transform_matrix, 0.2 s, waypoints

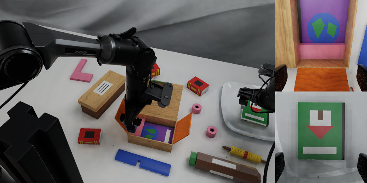R 448 -290 75, 34 -3 -94, -8 -100 0, 95. L 299 55 80, -2 3 -100, -100 -7 1, 90. Camera -100 -86 616, 66 23 -72, 32 -95 0
right matrix: 0.937 -0.081 0.339 0.448 -0.076 -0.997 -0.027 -0.290 0.340 0.000 -0.940 0.075; gripper: 0.095
left matrix: 0.072 -0.997 -0.016 0.299 -0.997 -0.072 0.028 0.055 -0.029 0.014 -0.999 0.080; gripper: 0.090

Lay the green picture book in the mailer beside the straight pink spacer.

right matrix: 0.938 -0.080 0.337 0.448 -0.076 -0.997 -0.027 -0.290 0.338 0.000 -0.941 0.075; gripper: 0.096
left matrix: 0.070 -0.998 -0.010 0.299 -0.997 -0.070 0.021 0.054 -0.022 0.009 -1.000 0.083; gripper: 0.091
